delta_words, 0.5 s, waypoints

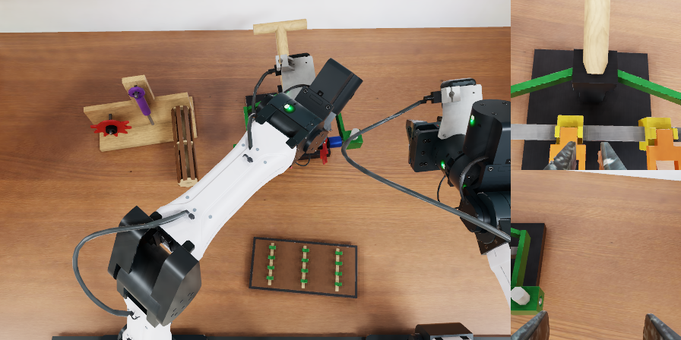R 262 612 323, -8 60 80, 99 -1 10, 46. L 56 678 399, -4 75 66, 99 -5 11, 11. Camera 881, -2 93 37, 100 2 0

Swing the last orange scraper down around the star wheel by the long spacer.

R right 0 tipaway 0 open 1 L left 25 up 53 near 39 tipnear 2 tipleft 3 open 44
